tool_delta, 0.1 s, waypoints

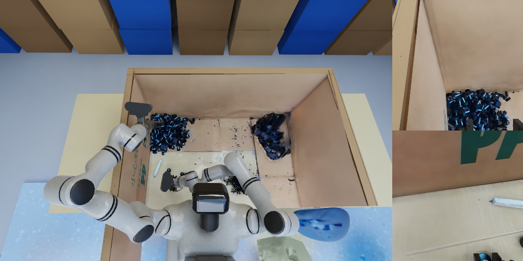R -129 1203 143, -40 91 6, 13 0 99, 21. L -182 859 389, 7 82 57, 99 0 -11, 62. Camera 1237, 2 93 37, 100 -2 0

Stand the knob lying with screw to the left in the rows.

R499500504500500499501 L500501500500500500500
